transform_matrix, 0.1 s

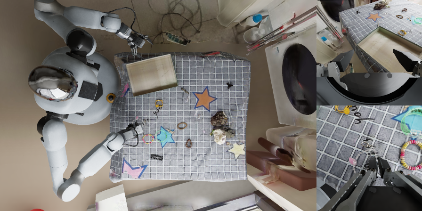R 405 -106 10, 40 36 -85, 66 -75 0, 8. L 295 335 156, 79 -20 -59, -25 -97 -1, 98. Camera 365 46 1979, 5 1 -100, 94 33 5
right matrix: 0.636 0.661 0.398 0.405 0.557 -0.751 0.355 -0.106 0.533 -0.004 -0.846 0.010; gripper: 0.008
left matrix: 0.567 -0.248 0.785 0.295 -0.151 -0.969 -0.198 0.335 0.810 -0.006 -0.587 0.156; gripper: 0.098

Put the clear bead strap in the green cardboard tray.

right matrix: 0.638 0.660 0.397 0.405 0.557 -0.751 0.354 -0.108 0.532 -0.005 -0.847 0.015; gripper: 0.000
